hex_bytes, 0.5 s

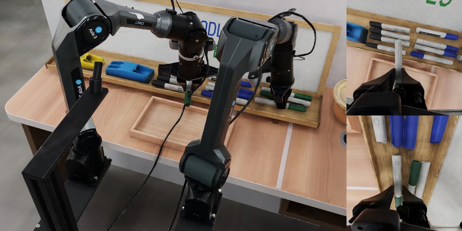R 307 718 830, 15 99 -7, 32 2 95, 22. L 44 667 836, 1 96 27, 100 2 -9, 15. Camera 765, 0 68 73, 100 0 0

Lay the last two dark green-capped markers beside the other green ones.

72F6F06397EC8498F9C94813A888016FE837C75FFF
